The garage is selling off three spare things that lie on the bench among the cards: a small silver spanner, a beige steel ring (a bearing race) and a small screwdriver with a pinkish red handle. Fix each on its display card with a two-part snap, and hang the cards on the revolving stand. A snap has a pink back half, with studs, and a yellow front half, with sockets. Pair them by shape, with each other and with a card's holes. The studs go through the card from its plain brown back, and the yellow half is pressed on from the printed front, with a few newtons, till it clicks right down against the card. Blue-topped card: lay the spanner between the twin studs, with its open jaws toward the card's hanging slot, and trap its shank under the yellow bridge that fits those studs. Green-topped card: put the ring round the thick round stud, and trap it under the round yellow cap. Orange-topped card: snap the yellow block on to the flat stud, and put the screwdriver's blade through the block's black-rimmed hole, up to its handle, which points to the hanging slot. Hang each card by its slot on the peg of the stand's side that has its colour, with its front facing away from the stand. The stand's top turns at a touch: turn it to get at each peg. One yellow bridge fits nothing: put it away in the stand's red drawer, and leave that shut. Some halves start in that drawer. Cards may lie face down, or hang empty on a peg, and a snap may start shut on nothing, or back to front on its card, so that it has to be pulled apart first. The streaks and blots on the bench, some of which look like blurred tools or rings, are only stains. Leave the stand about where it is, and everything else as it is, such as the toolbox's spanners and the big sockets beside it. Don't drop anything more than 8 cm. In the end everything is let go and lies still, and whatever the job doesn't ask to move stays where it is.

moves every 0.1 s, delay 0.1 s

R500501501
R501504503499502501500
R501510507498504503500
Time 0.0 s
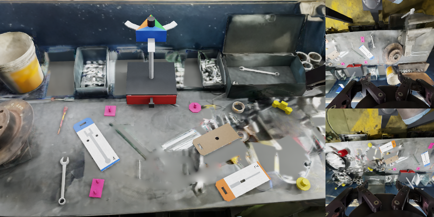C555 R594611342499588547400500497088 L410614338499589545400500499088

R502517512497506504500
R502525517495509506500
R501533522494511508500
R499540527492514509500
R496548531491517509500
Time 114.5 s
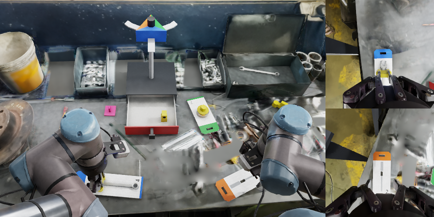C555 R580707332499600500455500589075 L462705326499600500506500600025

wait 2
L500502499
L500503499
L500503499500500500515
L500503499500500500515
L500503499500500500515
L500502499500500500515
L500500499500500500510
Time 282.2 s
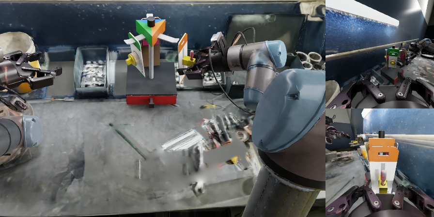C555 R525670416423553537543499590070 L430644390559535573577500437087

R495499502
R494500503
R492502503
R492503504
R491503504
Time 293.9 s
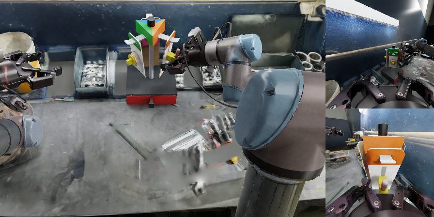C555 R511672422426555538545498589070 L430644390559535573578500437087

hold
hold
hold
hold
hold
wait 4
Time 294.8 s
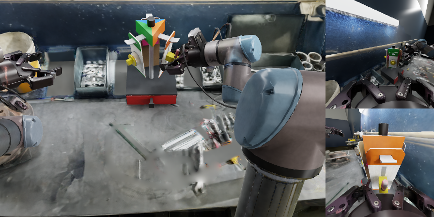C555 R511673422426555538545498590070 L430644390559535573578500437087

R500499500500500500518
R500499500500500500518
R500499500500500500518
R500499500500500500518
R502499499500500500513
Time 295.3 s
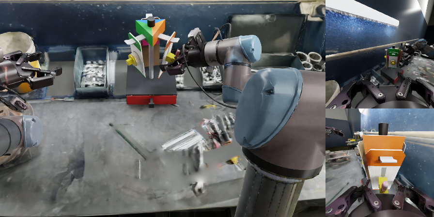C555 R511673422426555538545498590081 L430644390559535573578500437087

R504498498
R509495496
R513494494
R516492492
R518491491
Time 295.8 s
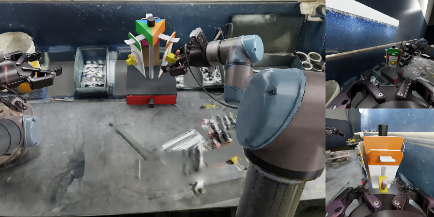C555 R512672422426555538544498590087 L430644390559535573578500437087

R515493493
R515493492
R515493493
R513494493
R513494493
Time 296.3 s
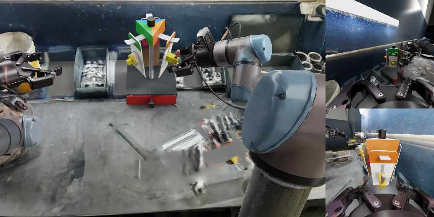C555 R517670419426555538544498590087 L430644390559535573578500437087

R512494493
R512494494
R510495495
R510495495
R509496496
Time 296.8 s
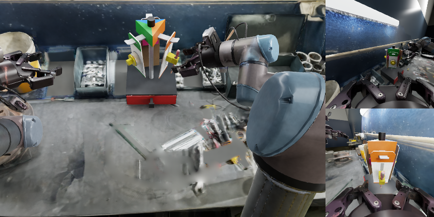C555 R520668418426555538544498590087 L430644390559535573578500437087

R509496496
R509496496
R508496496
R507496496
R507496496
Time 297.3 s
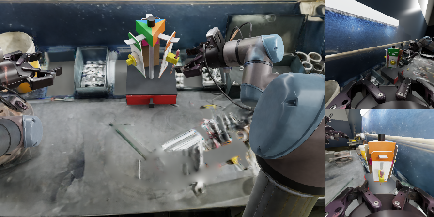C555 R523667417426555538544498590087 L430644390559535573578500437087

R506497497
R506497497
R505498497
R505498498
R504498498
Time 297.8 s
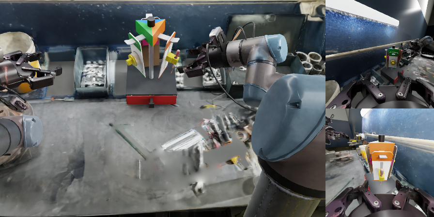C555 R525666416426555538544498590087 L430644390559535573578500437087

R504498498
R504498498
R503498498
R503498498
R503498498
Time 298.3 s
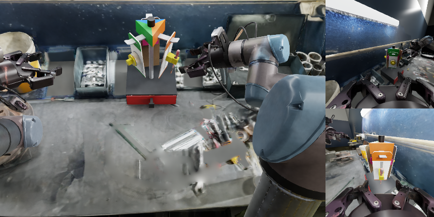C555 R526666415426555538544498590087 L430644390559535573577500437087

R504498498
R504498498
R504498498
R504498498
R503499499
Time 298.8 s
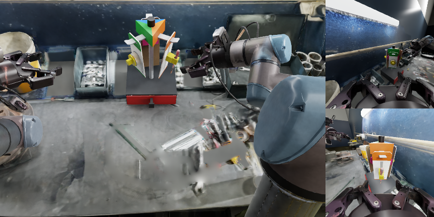C555 R527665415426555538544498590087 L430644390559535573577500437087

R502499499
hold
hold
hold
hold
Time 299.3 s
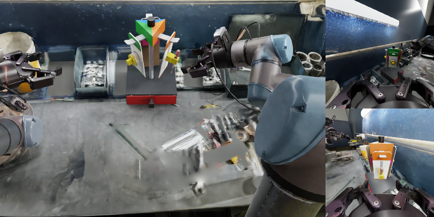C555 R527665414426555538545498590087 L430644390559535573577500437087

hold
hold
hold
hold
hold
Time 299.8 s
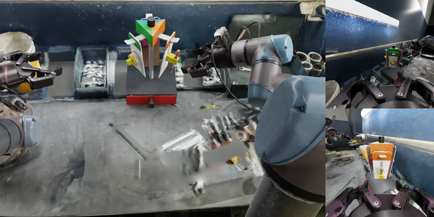C555 R528665414425555538545498590087 L430644390559535573577500437087

hold
hold
hold
hold
hold
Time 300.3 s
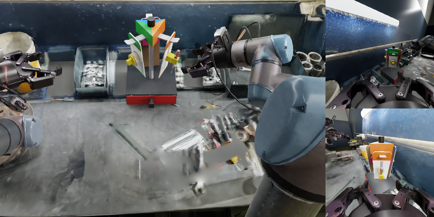C555 R528665414425555538545498590087 L430644390559535573577500437087

done
